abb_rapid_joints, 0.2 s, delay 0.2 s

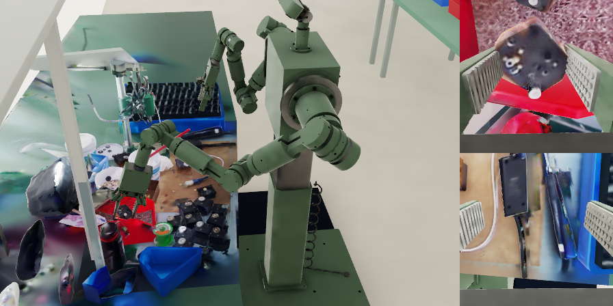R joints 123 -85 72 134 16 -146 -150, 372 -438 202, 31 -1 -95, -1 -100 1, 85. L joints -130 -115 121 -59 7 87 47, 675 142 108, 34 -5 -94, -94 -7 -34, 53. Torso joints 218. Base. Head 0 55. Camera 440 1522 1288, -8 -82 -56, -99 10 0
T_ROB_R: MoveAbsJ [123.3,-84.9,72.1,134.0,16.2,-146.1,-150.0], vmax, fine, tool0;
T_ROB_R: g_MoveTo 85.2;
T_ROB_L: MoveAbsJ [-129.6,-115.1,121.2,-58.6,7.2,86.8,47.5], vmax, fine, tool0;
T_ROB_L: g_MoveTo 53.0;
Set_torso [218.4];
Set_base [0.0,0.0,0.0];
Set_head [0.0,54.9];

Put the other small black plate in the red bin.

T_ROB_L: MoveAbsJ [-133.5,-115.6,120.1,-42.5,6.2,74.3,45.1], vmax, fine, tool0;
T_ROB_L: g_MoveTo 42.8;
